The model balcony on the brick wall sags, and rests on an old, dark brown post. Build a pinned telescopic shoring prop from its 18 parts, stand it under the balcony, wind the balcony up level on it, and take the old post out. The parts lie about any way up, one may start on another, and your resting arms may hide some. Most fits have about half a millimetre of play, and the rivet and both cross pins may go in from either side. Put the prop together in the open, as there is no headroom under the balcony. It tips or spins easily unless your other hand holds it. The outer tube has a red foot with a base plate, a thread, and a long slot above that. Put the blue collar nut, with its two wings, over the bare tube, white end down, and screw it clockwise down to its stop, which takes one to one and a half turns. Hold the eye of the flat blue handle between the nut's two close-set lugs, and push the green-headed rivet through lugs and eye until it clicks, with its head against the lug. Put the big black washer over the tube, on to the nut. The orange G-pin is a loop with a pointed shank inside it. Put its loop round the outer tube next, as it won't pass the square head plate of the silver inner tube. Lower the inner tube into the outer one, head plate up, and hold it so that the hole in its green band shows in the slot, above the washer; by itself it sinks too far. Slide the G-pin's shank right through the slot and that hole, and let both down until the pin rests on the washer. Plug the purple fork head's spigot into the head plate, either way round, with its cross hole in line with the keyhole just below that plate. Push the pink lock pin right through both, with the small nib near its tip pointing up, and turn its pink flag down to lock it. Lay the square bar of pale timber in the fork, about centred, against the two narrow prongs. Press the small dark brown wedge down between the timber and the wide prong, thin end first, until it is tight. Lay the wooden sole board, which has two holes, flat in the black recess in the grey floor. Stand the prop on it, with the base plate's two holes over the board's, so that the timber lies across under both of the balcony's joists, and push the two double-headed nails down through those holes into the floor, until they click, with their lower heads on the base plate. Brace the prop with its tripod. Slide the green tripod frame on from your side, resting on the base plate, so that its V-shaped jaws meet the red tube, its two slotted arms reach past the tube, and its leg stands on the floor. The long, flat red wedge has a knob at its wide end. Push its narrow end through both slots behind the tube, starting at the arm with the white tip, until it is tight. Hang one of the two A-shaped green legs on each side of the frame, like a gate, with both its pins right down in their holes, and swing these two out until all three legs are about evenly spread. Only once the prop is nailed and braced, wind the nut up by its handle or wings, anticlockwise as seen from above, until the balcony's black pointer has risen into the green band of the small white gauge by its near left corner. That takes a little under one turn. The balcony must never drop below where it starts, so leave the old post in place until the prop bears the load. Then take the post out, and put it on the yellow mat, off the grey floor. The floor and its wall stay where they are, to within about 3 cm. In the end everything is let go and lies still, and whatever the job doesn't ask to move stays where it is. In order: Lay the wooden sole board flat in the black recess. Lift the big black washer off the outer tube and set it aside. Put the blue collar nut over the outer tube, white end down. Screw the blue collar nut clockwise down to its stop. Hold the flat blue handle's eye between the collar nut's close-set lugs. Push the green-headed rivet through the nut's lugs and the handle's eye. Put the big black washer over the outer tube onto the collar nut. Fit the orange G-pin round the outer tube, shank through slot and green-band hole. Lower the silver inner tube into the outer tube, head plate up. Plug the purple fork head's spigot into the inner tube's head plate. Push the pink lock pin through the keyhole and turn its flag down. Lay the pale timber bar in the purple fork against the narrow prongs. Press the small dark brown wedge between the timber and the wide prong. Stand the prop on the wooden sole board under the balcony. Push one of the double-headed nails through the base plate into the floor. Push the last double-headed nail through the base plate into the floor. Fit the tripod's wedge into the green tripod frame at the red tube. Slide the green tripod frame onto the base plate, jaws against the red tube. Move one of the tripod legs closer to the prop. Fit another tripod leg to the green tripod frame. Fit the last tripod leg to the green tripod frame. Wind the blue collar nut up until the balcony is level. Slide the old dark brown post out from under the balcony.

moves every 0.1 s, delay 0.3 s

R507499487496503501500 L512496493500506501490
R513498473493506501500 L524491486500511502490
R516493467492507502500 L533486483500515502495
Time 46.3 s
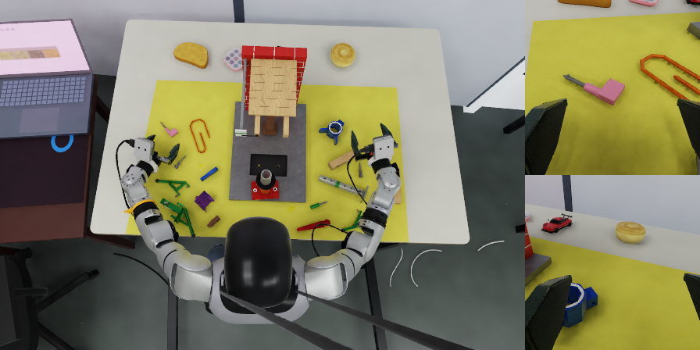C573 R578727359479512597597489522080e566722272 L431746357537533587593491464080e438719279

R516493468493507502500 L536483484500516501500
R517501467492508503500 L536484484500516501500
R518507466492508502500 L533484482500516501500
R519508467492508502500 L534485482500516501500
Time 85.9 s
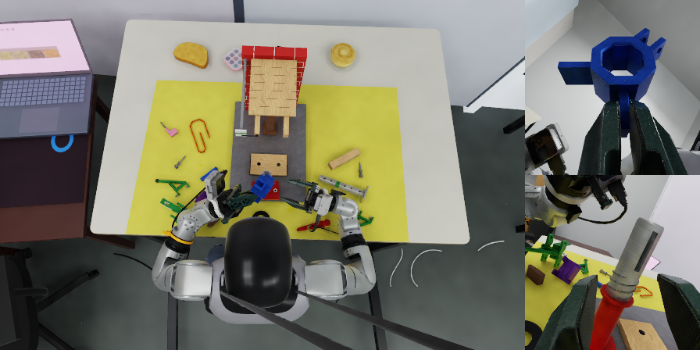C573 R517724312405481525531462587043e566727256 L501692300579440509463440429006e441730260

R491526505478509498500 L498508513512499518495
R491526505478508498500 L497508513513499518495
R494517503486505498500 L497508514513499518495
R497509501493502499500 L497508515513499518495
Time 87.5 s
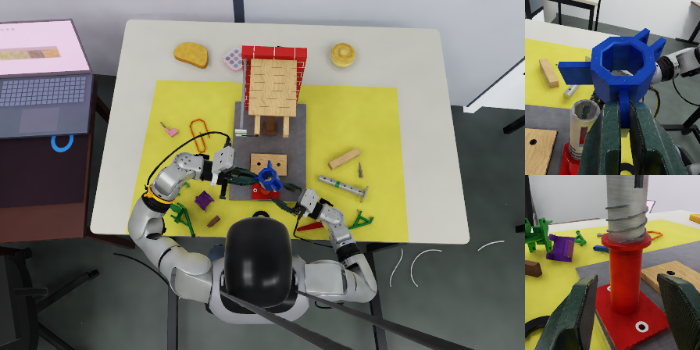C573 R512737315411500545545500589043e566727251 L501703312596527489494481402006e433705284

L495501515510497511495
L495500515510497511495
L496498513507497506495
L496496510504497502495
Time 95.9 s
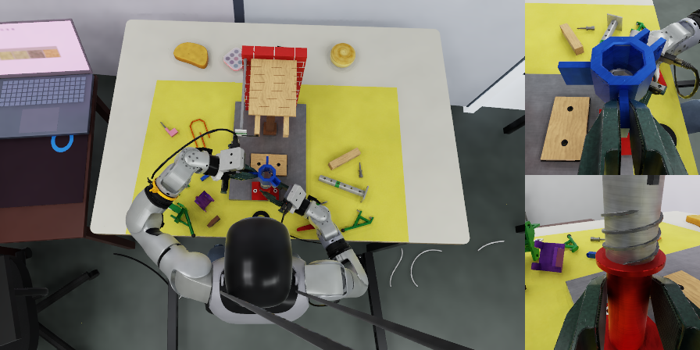C573 R504738319413500549549500587028e561731254 L500710317586551497498499400006e434700287

hold
hold
hold
hold
L500507500
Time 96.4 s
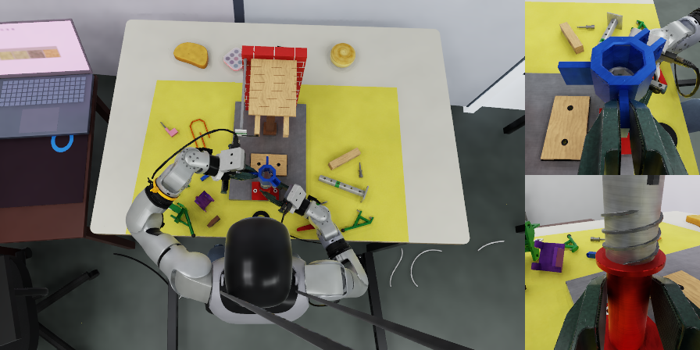C573 R504738319413500550550500587028e561731254 L500711317586551497498499400006e434701287

L500514501
L500518501
L500518501501500499495
L500511501
L500511501
L500510501
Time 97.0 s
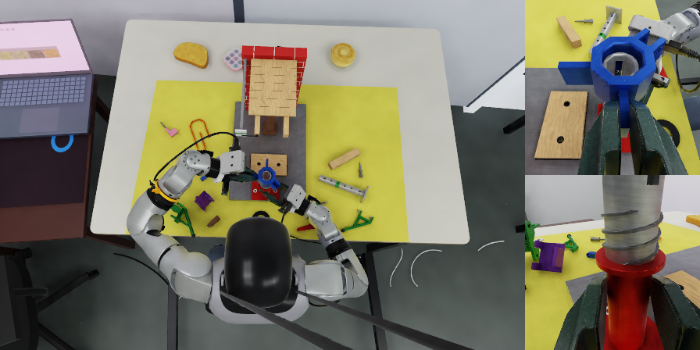C573 R504738319413500549549500587028e561731254 L500716317586551497497499400006e434703286

L500512501
L500507501
L500505501
L499506501
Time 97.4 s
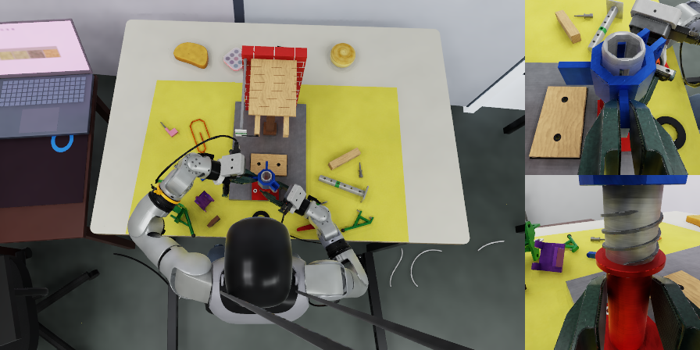C573 R504738319413500549549500587028e561731254 L500720317586550497497499400006e433705285

L499508501
L500508500
L500507500
L500504501
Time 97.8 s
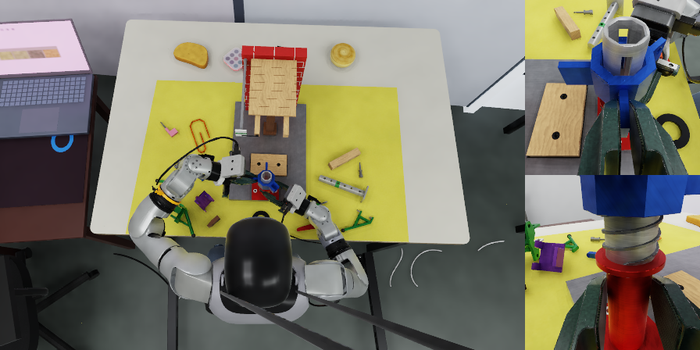C573 R504738319413500549549500587028e561731254 L500723317586550497497499400006e433707284

L500504500
L499504500
L499504500
L500503500
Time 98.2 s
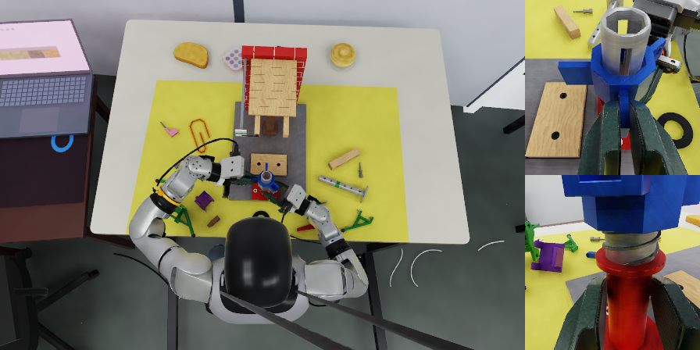C573 R504738319413500550550500587028e561731254 L500724318587550497497500400006e433708284

L500503500
L500503500
L500503500
L500503500
L500503500
L499503500
L500503500
L500503500
L499503500499499500514
L500503500499499500508
hold
L500497501
L500497501
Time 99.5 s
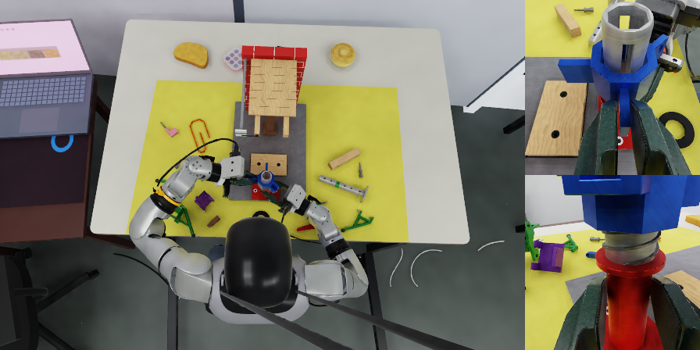C573 R504738319413500550550500587028e561731254 L500725318586550498498499400012e433708283

L500497501
L500497500
L500498500
hold
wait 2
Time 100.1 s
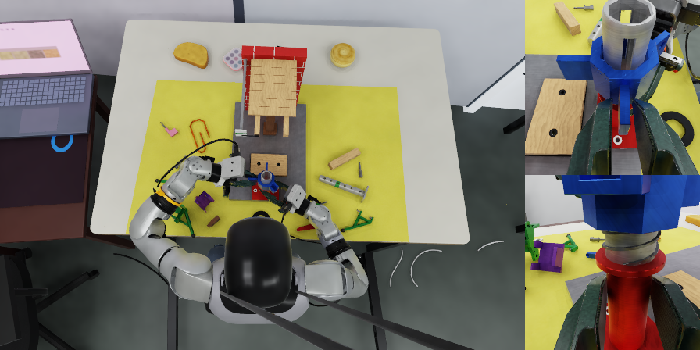C573 R504738319413500550550500587028e561731254 L500725318586550498498499400014e433708283

L491494500
L482488500
L473484501
L470484501498501498500
L470481493502500495500
L471478484506499491500
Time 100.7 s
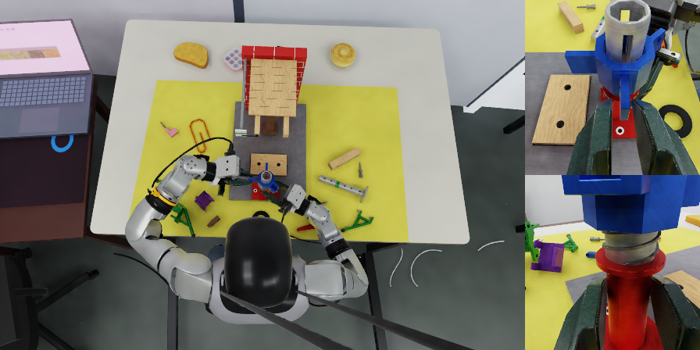C573 R504738319413500550550500587028e561731254 L495723318586551499498501400014e431706281

L484485482511496488500
L498490487516493486500
L514502494516492489487
L521508499513492494487
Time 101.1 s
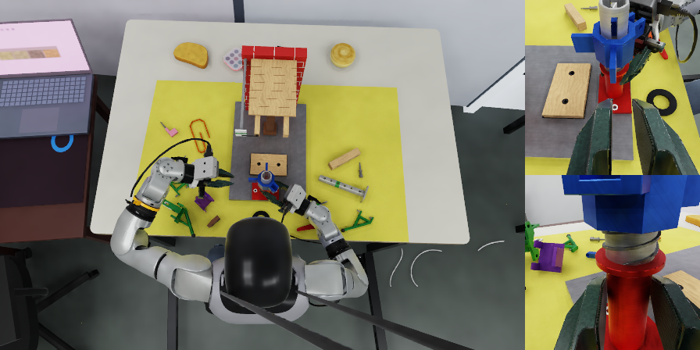C573 R504738319413500550550500587028e561731254 L485719316587549501500502400014e426703275

L522514501509494498500
L518518500505494499500
L512515499502496500500
L511510500
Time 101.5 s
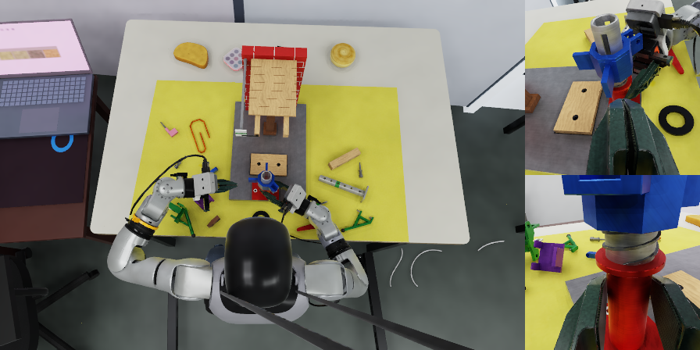C573 R504738319413500550550500587028e561731254 L488719313592535517511519402000e424707265

L510507501
L510507501499499500500
L509508501
L509507500
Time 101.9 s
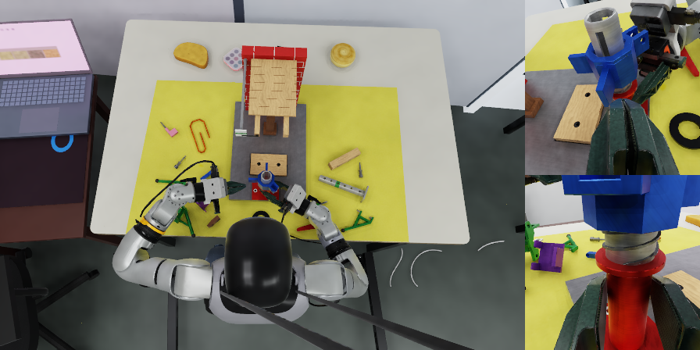C573 R504738319413500550550500587028e561731254 L493722314592533523515524404000e425711265

L508506501
L508506500
L506506500
L503506499
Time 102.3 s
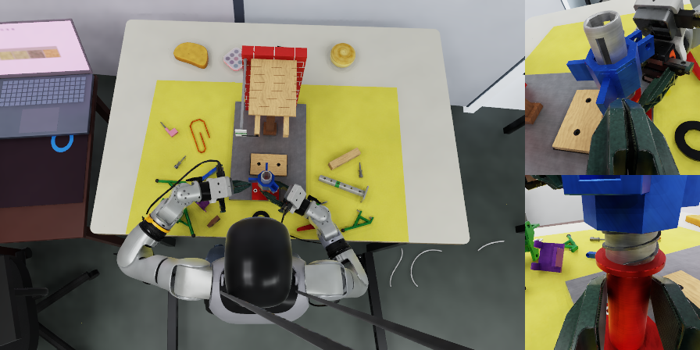C573 R504738319413500550550500587028e561731254 L496723314592532524516524404000e427712267

L501505499
L501504499
L501504499
L500504499
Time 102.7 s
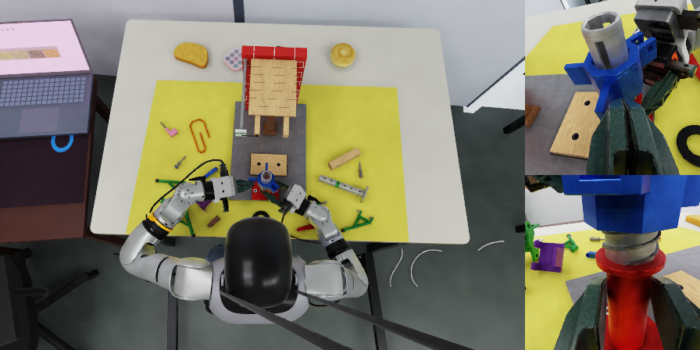C573 R504738319413500550550500587028e561731254 L498723315592533524516524404000e428713269

L500503499
L500502499
L500502499
hold
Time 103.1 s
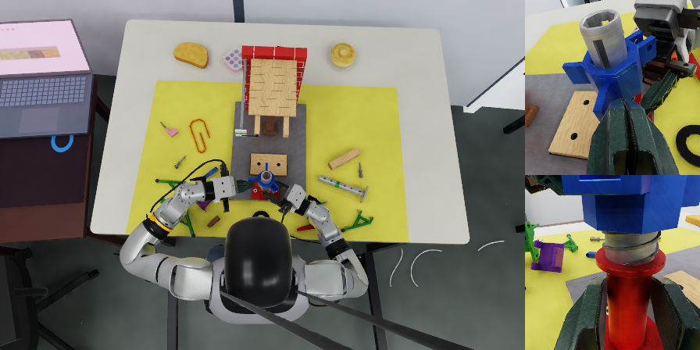C573 R504738319413500550550500587028e561731254 L498724315591533523516523404000e428713269

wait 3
L499500510
L498500520
L502501527
L506503526
